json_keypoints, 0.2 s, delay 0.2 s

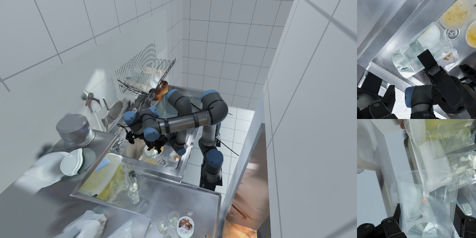R 460 189 557, 41 91 -1, -23 10 -97, 61. L 454 178 651, -23 -22 -95, 57 -82 5, 81. Camera 145 985 1604, 10 -75 -66, -99 -13 0
{"right": {"points": [411.2, 79.2, 558.0, 469.6, 184.8, 596.4, 451.1, 192.6, 518.2]}, "left": {"points": [482.0, 205.4, 764.6, 483.1, 137.2, 653.7, 425.1, 219.8, 648.4]}}

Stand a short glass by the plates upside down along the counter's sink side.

{"right": {"points": [412.1, 79.3, 556.7, 478.6, 181.0, 563.0, 444.6, 196.2, 547.8]}, "left": {"points": [490.2, 218.5, 736.0, 490.8, 142.6, 630.1, 418.7, 213.3, 627.3]}}
